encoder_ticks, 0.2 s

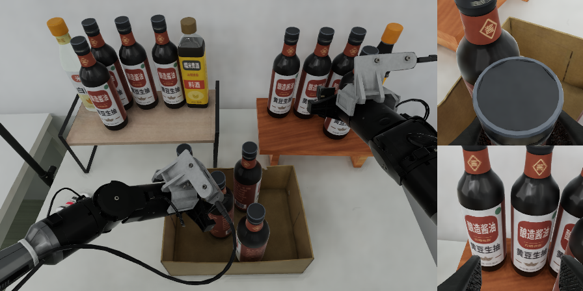R joints 15 77 -71 -26 23 29, 419 -205 333, 92 9 -39, 10 -100 -1, 50. L joints -36 75 -47 -58 23 72, 268 24 209, 43 -70 -57, -85 -53 0, 39. Camera -1 -3 708, 61 4 -79, 2 -100 -4
2217,2925,1238,1749,2315,2376,50,1633,2899,1518,1385,2311,2866,39

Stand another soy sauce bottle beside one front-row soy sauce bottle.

2176,2906,1287,2136,2229,2000,51,1628,2889,1509,1402,2303,2849,13
